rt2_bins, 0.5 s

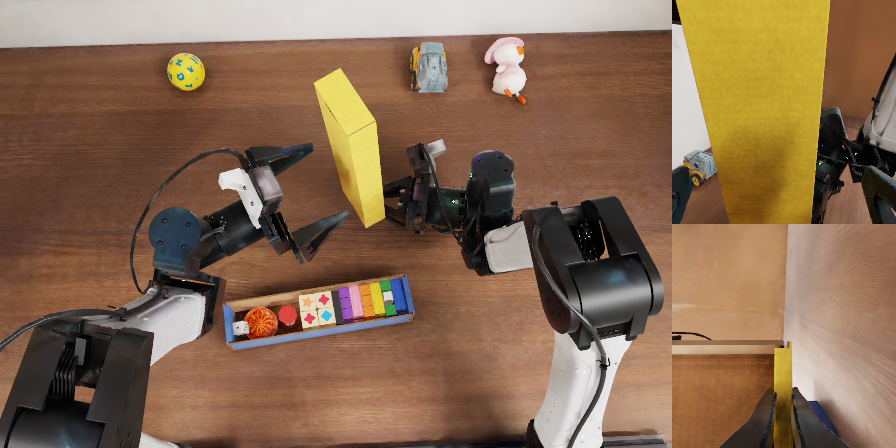R 386 -32 97, 20 97 -10, 4 -11 -99, 9. L 343 36 246, 41 -90 13, -91 -41 -1, 99. Camera 33 30 896, 37 -1 -93, -3 -100 0

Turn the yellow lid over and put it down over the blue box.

0 128 128 128 128 128 128 254 139 108 131 127 129 128 0
